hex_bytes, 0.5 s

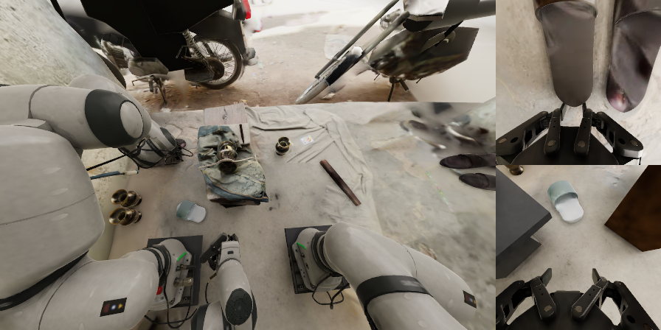R -90 778 -73, -26 91 31, 72 -4 69, 89. L -402 841 423, 10 99 3, -4 -2 100, 40. Camera 864, 4 91 41, 100 -5 0

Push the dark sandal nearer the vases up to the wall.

8008008008008008000117FE8047FB7FF7FC80A8C8
